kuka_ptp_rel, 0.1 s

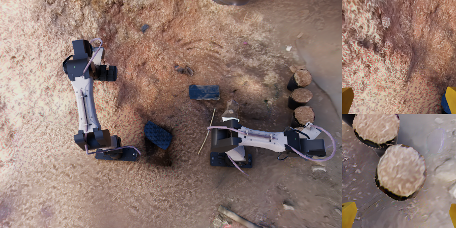R joints -92 59 48 -45 -27 -42, 68 -541 178, 44 -51 -74, -68 -72 9, 94. L joints 13 77 99 -85 7 13, 274 325 308, 46 -2 -89, -1 -100 1, 94. Camera -260 -5 1227, 37 2 -93, 6 -100 0

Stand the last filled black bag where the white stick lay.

R: PTP_REL {A1 -0.02, A2 -0.03, A3 -0.04, A4 -0.07, A5 -0.02, A6 -0.01}
R: GRIP(93.7)
